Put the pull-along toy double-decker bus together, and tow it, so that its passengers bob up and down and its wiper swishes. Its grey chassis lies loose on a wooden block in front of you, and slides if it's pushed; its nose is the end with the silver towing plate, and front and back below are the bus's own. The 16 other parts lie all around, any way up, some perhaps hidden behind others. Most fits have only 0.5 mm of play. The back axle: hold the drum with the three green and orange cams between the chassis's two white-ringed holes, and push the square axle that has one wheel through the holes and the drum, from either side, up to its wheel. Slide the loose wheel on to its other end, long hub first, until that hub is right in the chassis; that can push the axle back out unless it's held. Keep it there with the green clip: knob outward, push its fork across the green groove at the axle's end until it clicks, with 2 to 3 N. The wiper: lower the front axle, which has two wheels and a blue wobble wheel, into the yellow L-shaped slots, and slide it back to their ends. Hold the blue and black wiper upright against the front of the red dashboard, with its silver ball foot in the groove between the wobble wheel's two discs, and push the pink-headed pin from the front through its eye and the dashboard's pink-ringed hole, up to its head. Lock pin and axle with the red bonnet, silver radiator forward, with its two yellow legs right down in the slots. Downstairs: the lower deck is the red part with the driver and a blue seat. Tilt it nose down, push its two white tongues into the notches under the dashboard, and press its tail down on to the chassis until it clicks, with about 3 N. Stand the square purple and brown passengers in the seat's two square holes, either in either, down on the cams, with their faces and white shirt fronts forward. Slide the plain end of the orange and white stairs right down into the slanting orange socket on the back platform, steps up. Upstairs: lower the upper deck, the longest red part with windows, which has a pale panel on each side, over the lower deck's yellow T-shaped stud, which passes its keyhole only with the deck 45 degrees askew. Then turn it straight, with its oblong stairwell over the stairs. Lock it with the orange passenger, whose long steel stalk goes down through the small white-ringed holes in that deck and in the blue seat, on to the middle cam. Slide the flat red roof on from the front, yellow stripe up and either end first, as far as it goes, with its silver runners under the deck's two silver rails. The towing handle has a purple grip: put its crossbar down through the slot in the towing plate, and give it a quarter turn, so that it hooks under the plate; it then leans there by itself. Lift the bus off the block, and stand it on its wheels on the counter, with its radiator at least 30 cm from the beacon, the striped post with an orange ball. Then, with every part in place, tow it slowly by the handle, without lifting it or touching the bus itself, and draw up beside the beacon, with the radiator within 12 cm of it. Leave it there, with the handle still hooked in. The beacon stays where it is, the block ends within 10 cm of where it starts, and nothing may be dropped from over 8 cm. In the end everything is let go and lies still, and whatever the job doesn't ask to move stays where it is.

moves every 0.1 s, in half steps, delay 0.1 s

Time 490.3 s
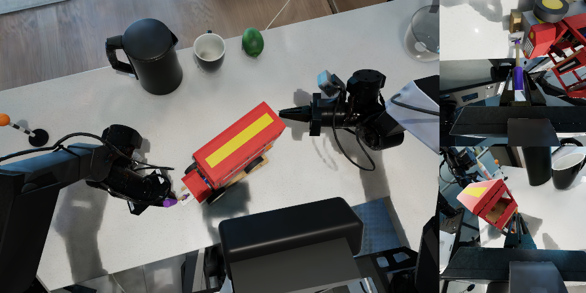C574 R537666316404525512523548585000 L473673265557581483572462558016

L476514481521500472490
L478518479521498472490
L480520480519496472490
L486514486510496483490
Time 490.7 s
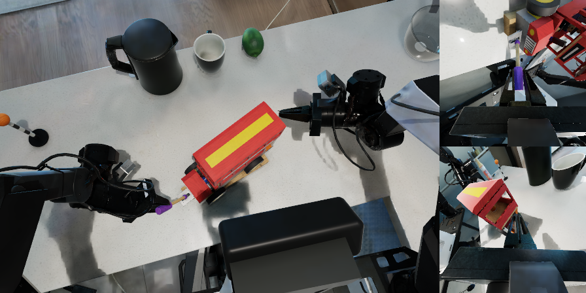C574 R537666316404525512523548585000 L470675263572569495563438548016

L487516488508498485490
L491514493514500482490
L487518488510498481490
L491510491505498489490
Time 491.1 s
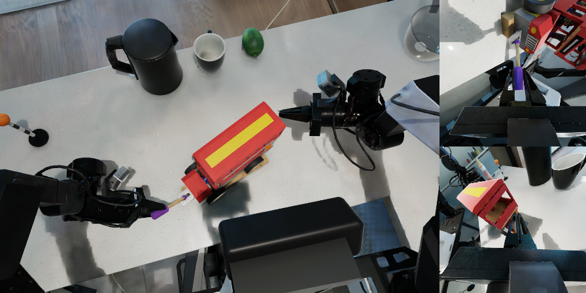C574 R537666316404525512523548585000 L468677261581559501554426541016

L493510493505498491490
L495510493510500487490
L491512491510498485490
L491512491508498485490
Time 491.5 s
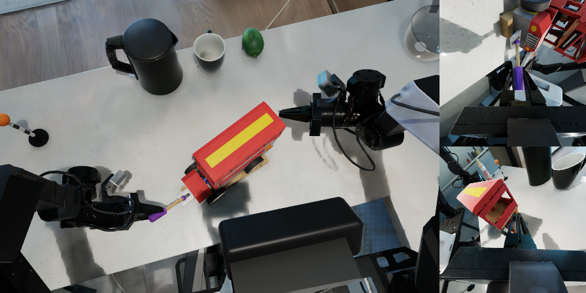C574 R537666316404525512523548585000 L466679260585552505547419536016

L495508493503498490490
L498504498
hold
hold
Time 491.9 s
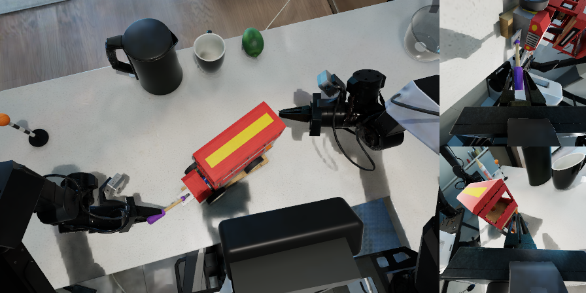C574 R537666316404525512523548585000 L465680259588546508541416534016

hold
R515500476507498495514 L498500500500500502514
R530498449513496492510 L498500502502500502514
R540496438511498491507 L498500502500500502512
R542500439514496488512
R542504439520494484512 L498500504
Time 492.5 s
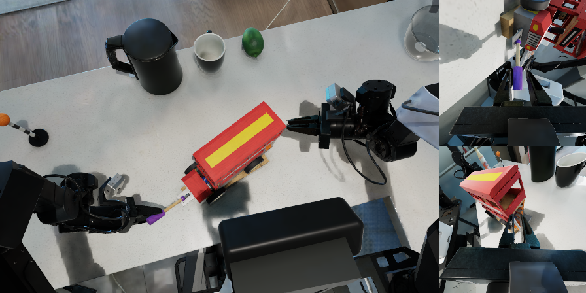C574 R542666307405529512523538590013 L465680259588547507542416534029

R529504457514496488507
R518512470512496487500 L474484501
R513520475518492484500 L448470498
R511514479511494489500 L451474504
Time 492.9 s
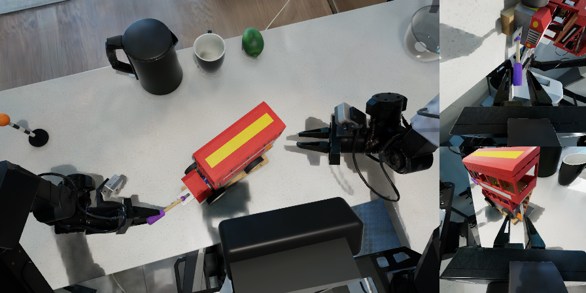C574 R547667300408537512521523595022 L463678258588547506542416534029

R497522496513492490500 L469460506507506505540
R487536507520488484500 L479440504513516510540
R485528506511490489500 L487452507511510507534
R476534515509490489500 L503474512515512510529
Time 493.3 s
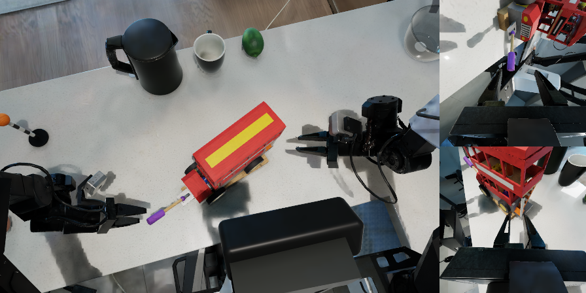C574 R547671299411544511517509598022 L457670258587550504547416527067

R468544534516488486500 L517486508518520514519
R468540528513488490500 L521484511519518510509
R482522512504494497500 L523486513521520513500
R494508501 L523492513522524517500
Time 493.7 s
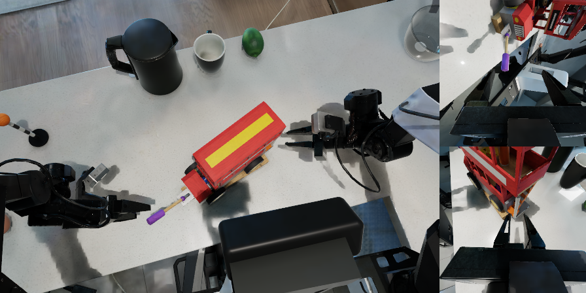C574 R543678305413549510511499599022 L458667259582557501556418513090

R498504498 L526490515528528515500
R498504498 L528490515530528516500
R498504498 L528494515528526517500
R498504498 L528494515528526515500
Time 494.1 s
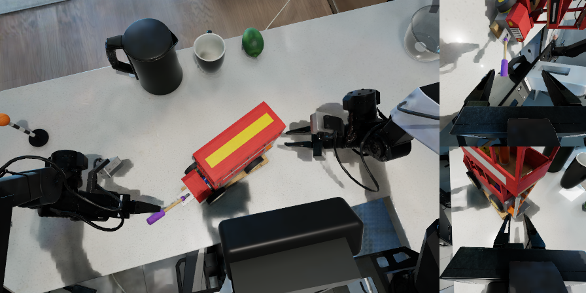C574 R542678305414549510511499599022 L462667261574567497567426489090

R498502498 L529494514528526515500
L528494515528528515500
L532488520530526516500
L535484524533524514500
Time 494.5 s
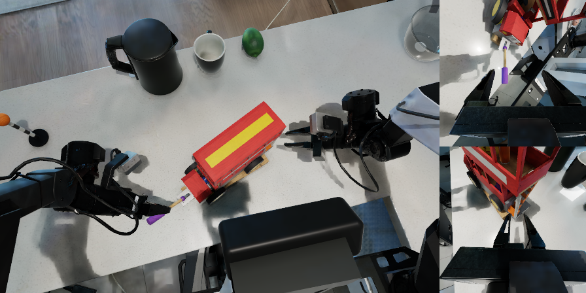C574 R542678304414549510511499599022 L467667264564576499571439465090

L539476527535522510500
L541472529535520510500
L543464529537518509500
L547458530539518507500
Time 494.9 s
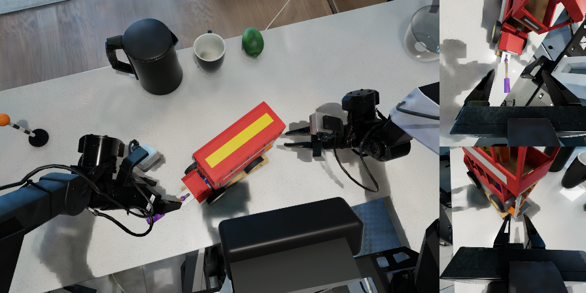C574 R542678304414549510511499599022 L473663269557582509570457443090

L547452526540514505500
L548452520536512504500
L534468506522508501500
L532474506518508500500
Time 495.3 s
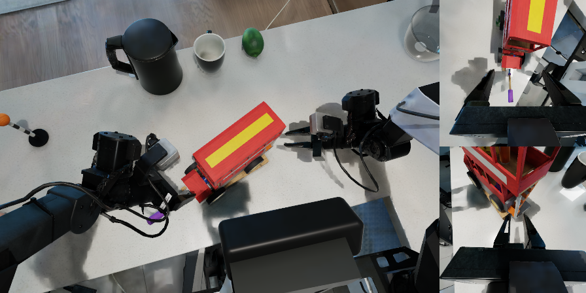C574 R542678304414549510511499599022 L480655275555580525566477429090

L527480509520506502500
L531478510522508501500
L524484505516506500500
L522492503514506500500
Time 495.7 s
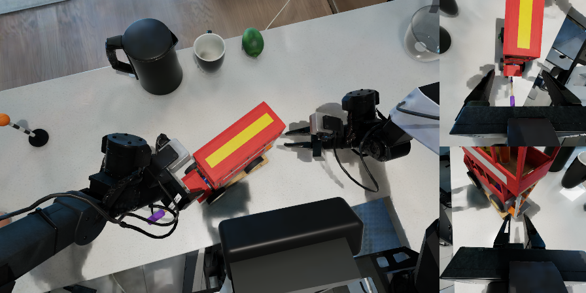C574 R542678304414549510511499599022 L485651277554577534565487425090

L520500502514506500500
L520504500512504499500
L518504500510504501500
L518504500510506501500
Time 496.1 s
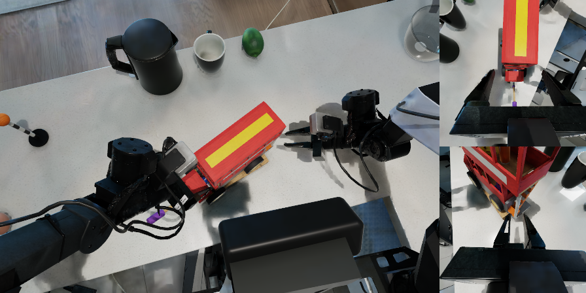C574 R542678304414549510511499599022 L488650279555573540563495423090

L518504502510504501500
L514506500508504501500
L511504495
L505504495
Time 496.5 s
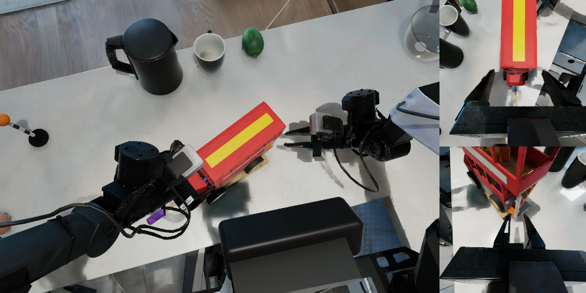C574 R542678304414549510511499599022 L490651280555571544562500421090

L504502497
L504502497
L504500497
L502502498
hold
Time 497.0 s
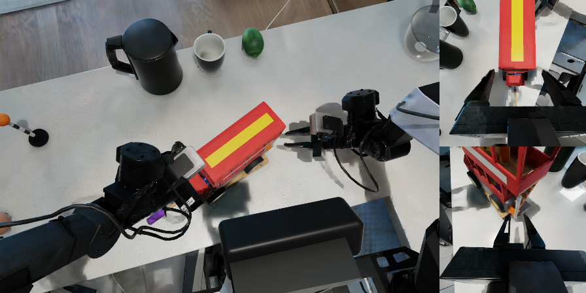C574 R542678304414549510511499599022 L491651279556571543561500421090

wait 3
R488508503 L509508507
R475514503 L516516514
R471516503 L518520516
R477512503 L516514516500498498500
R483510504 L514508516
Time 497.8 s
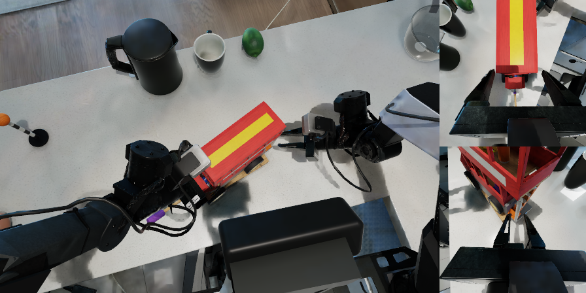C574 R538681305414550509511500599022 L493654281556571542561500420090

R485508504 L512506514
R488506503 L511506511
R488506503 L509506511
R486506502 L509508511
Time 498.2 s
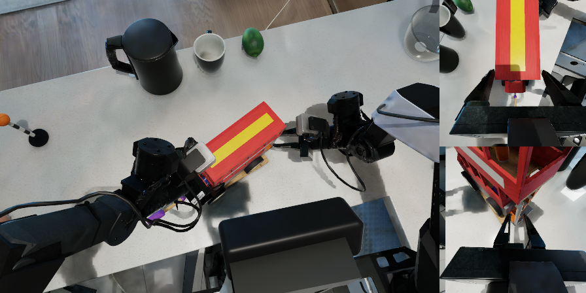C574 R536682305414550509510500599022 L495656283556571543561500421090

R490506503 L507506509
R494502501500500500478 L505502507500498500460
R498498502500502500478 L503496504500498500460
R500498502500500500490 L502496504500498498460
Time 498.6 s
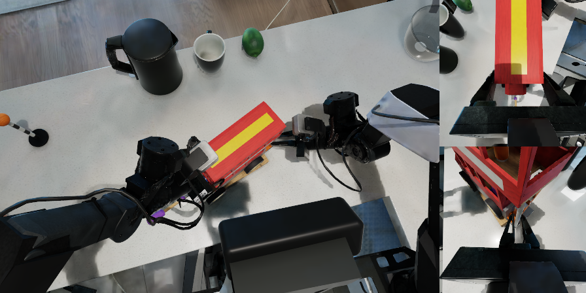C574 R534683305414550509511500599009 L496658284555571543561500421077

R500498502500500500493 L504494502500500498460
R500498502500500500493 L502496502500500498460
R500498502500500502493 L502496502502500498460
L502496502
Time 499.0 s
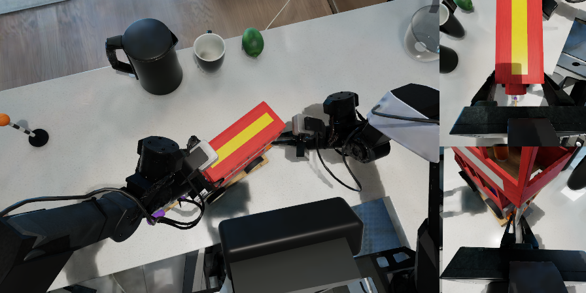C574 R534683305414550509511500599008 L496658284555572543561500421076

L502496502
hold
hold
R500486500 L502486500
R500474498 L500474500
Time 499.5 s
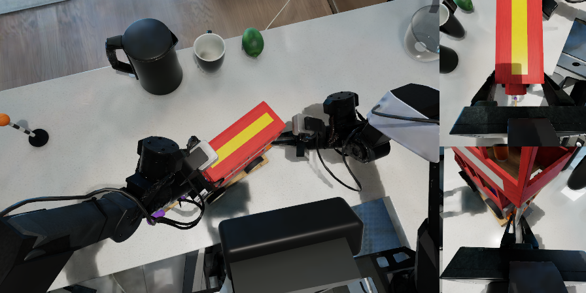C574 R534683305414550509511500599008 L496658284555572543562500421076

R500456498 L500456500
R498438504504500500493 L500440502
R490430519510504503493 L489434521506504499490
R485434524510508503493 L480436536508508499490
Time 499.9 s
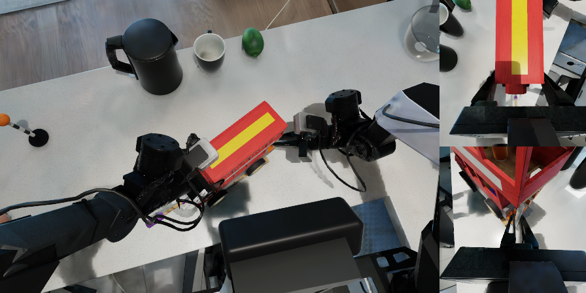C574 R535679304415552508511504599008 L496653283555573541561498421076

R476458533508514503493 L468458551506512499490
R471474537508518503493 L461476560506516499490
R467484538508518503493 L456486565504516498490
R465488536508518503493 L456488565502516498490
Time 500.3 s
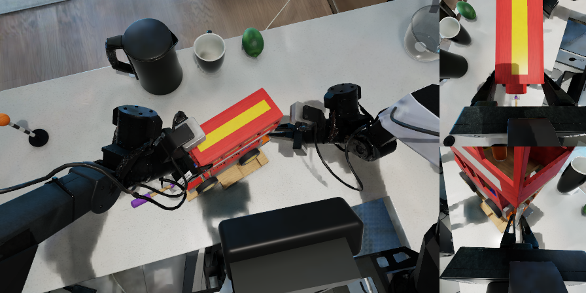C574 R531674308416552516521503598008 L490648291559573535553499415076

R463484538508518503493 L456486565504516498490
R463482540510520503493 L456484567506518499490
R463482540510520503493 L456482567506518499490
R463482540510518503493 L456482567504516498490
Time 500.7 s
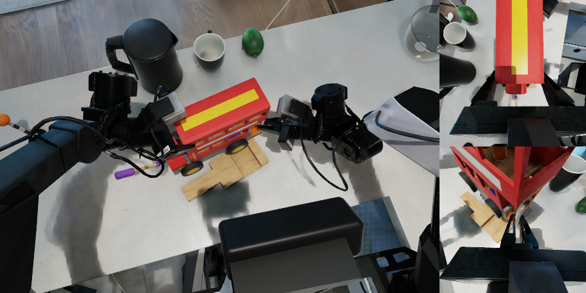C574 R525674314419552528534503594008 L482649302563573527541498409076

R461482540508518503493 L458482567504516498490
R461480540508518503493 L458480567506518499490
R465492536510516503493 L463492560506514497490
R470504533510514503493 L468504551506512497490
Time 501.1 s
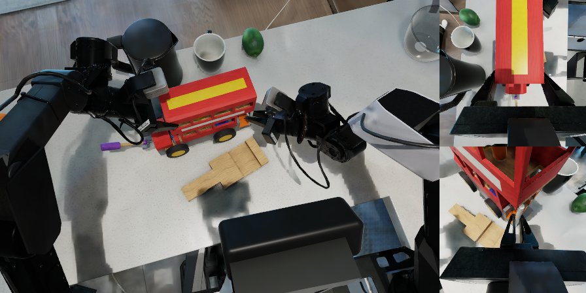C574 R518675319424552538546502589008 L474649313567572518529498404076

R481520522506508503493 L478520530504506498490
R492524515506504503493 L490524515
R497510512507502505493 L495508505
R497504512507500505493 L495502505506500499490
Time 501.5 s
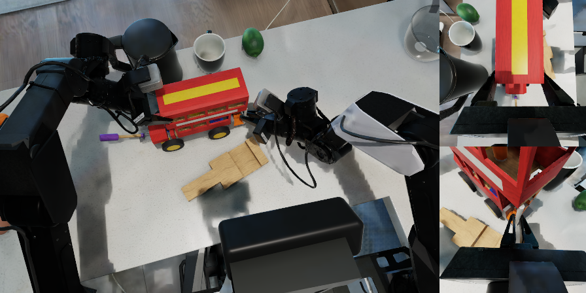C574 R516682321426553542550502587008 L471657318568572515525497403076

R497502512508500503493 L495500505506500499490
R497502512508500503493 L495500505506500499490
R497500510508500503493 L498498504506500499490
R497496510508500503493 L498496504506500499490
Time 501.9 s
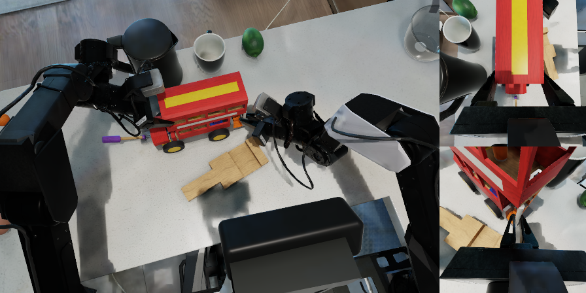C574 R515686321426552542550502587008 L471661318568572515525497403076

R499494512508500503493 L496494503
R499498510506500503493 L496500503
R499504510506500503493 L496504503
R499506508 L498508504
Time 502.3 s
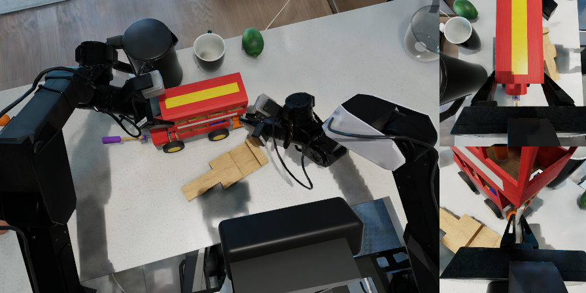C574 R515687322425551542550501587008 L471661318568571516525498403076

R499500508 L496506503
R499498506 L496504502
R500498504 L496502502
R500498504 L496502502
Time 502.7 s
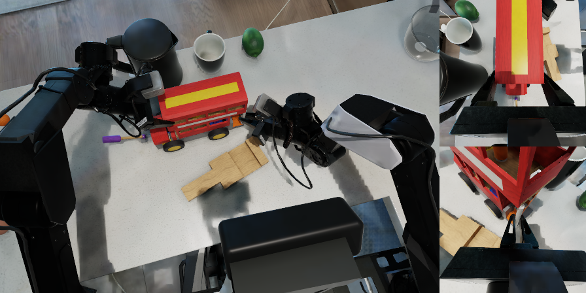C574 R515687323425550543550500587008 L471662318568571517525499403076

R500498504 L496502502
R498498504 L496502502
R500498504 L496502502
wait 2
R498494500500502500516 L498500502500500500516
R496492498500502500516 L498498502502500502516
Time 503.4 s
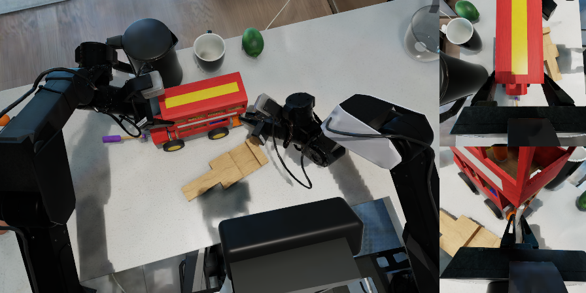C574 R515687323425549544550500587009 L471662318568571517524500403076

R497496496500500500513 L498498502500500502514
R499502492
R514496488 L489488495
R524492483 L481482492
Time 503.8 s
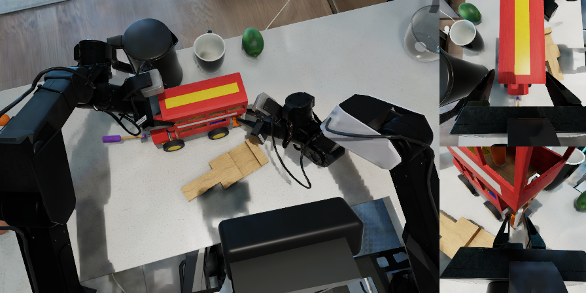C574 R515686323425548544550499586023 L471661319568571518524501403090

R528488483 L477478493
R524494489 L484480496500500498500
R520496488 L489484495
R518498486 L489488495
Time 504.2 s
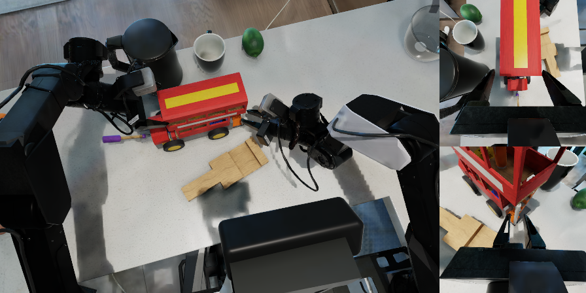C574 R518684322424548544550500586023 L468658318569571517524501403090

R520496488 L487488494
R520496488 L487488494
R518496488 L487488494
R518496488 L487486494
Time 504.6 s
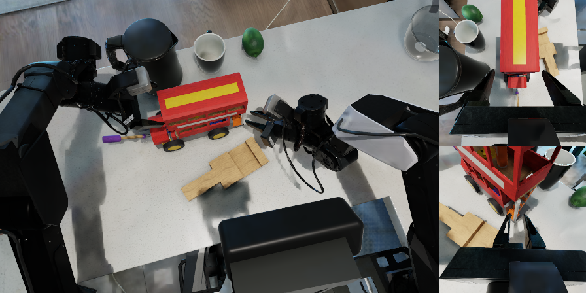C574 R520682320424548544550500586023 L466656318569570517524501403090

R513498490 L490490497
R509500493 L494494497
R507504493 L498498496
R505504493 L498500496
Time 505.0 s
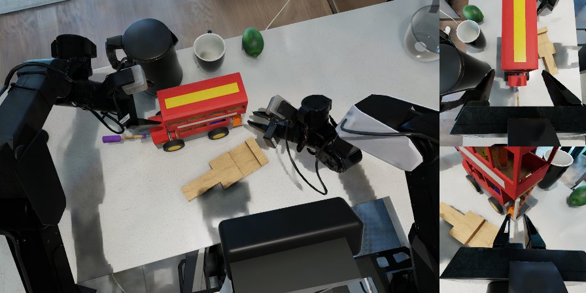C574 R521681320424548544550500586023 L465654318569570518524501403090

R505504493 L498500496
R505504495 L498500496
R504504497
R504504497
R502502498
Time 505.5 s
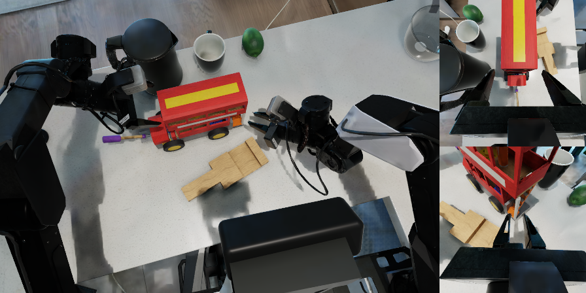C574 R522682319424548544550500586023 L465654317569571517524501403090

hold
hold
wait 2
R525502507 L483514492508500515494
R549504512500500498500 L466528482517502530494
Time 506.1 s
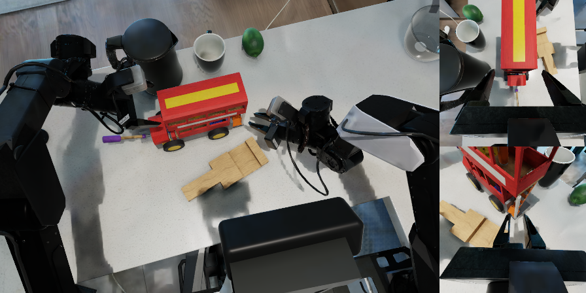C574 R522682319424549543550500587023 L464655317567572518524502403089

R566504518 L461528473518504532489
R566500518 L463524473519504530492
R541500511 L465526474518504532488
R517500506 L469526470518504532492
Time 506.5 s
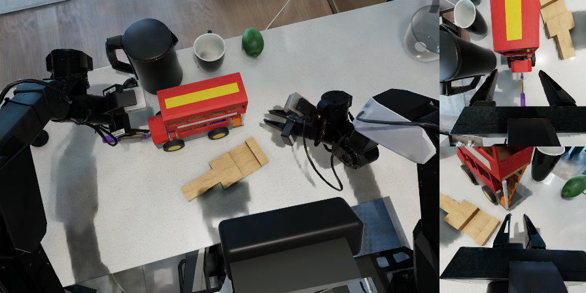C574 R533682322425550543550500587023 L456660314550582527519521404077

L471526470519504530489
L469528472519504530492
L469528472516504532489
L469528472516504532492
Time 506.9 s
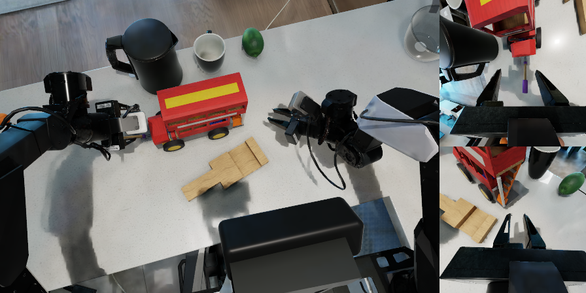C574 R535683322425550544551500586023 L447666309530587539510537408063

L469526472519506530489
L469528472519506530492
L469526474517504528489
L473524477513502524492
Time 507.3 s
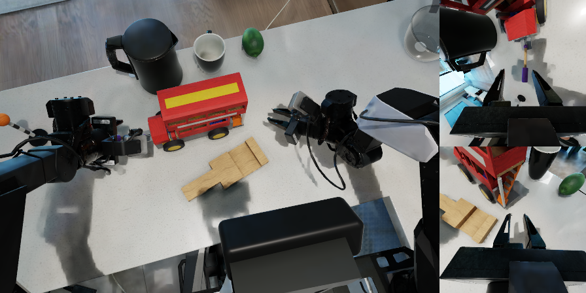C574 R535682322425550544550500586023 L440670305511586550496550414049

L476518481510500519495
L488512486505500511500
L491510491505502509493
L489510493507502511493
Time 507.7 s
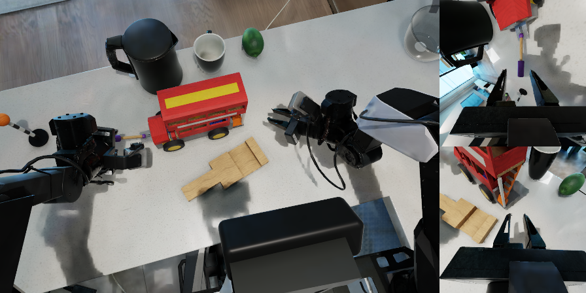C574 R535682322425550544550500586023 L436673303501583555489555417042

L487512488505500511495
L489512489505500509500
L489512491505500509500
L489514491503500508500
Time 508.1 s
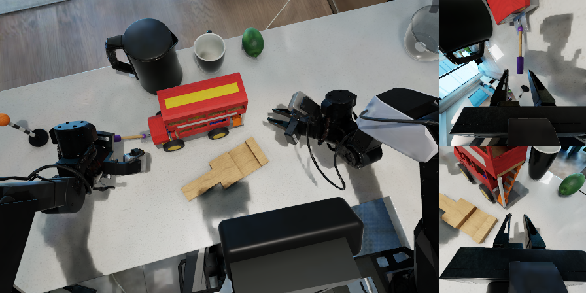C574 R535682322425550544550500586023 L433674302496580560485558420036

L491514491503502508500
L497508494
L498506496
hold
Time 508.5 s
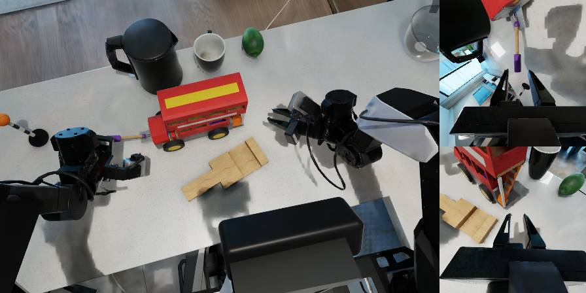C574 R535682322425550544550500586023 L432676300493579561481559422036

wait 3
L487510508495496491500
L474514515492492487500
L470508519493490491500
L483510520498496496500
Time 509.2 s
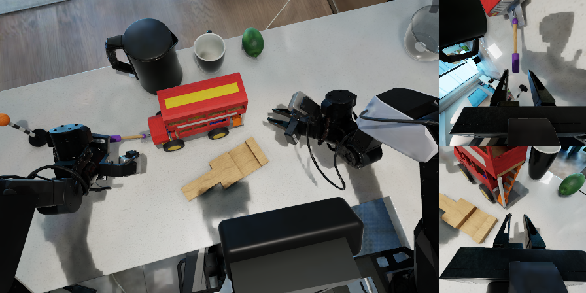C574 R535682322425550544550500586023 L428678302495582557487557419036

L496514520
L498518516
L500514514
L500510514
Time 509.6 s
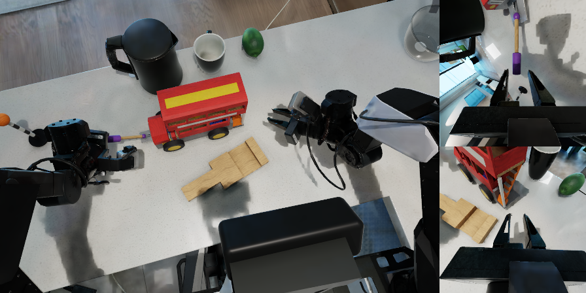C574 R535682322425550544550500586023 L428681304496582557488556418036

L501506510
L501506510
L499508512
L501510512
